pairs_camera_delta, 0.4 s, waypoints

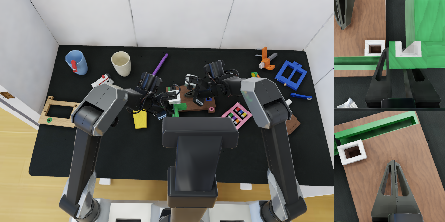R 85 -68 1030, -68 12 73, 23 -90 36, 0. L 35 -3 979, 71 20 67, 11 92 -39, 17. Camera 968, -1 -39 -92

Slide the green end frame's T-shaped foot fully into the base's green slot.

R: position x=+0 y=+5 z=+9 rotation rx=-0.6 ry=+0.2 rz=-0.2 | L: position x=+0 y=+0 z=+0 rotation rx=-0.1 ry=-0.1 rz=+0.0 grip=-17
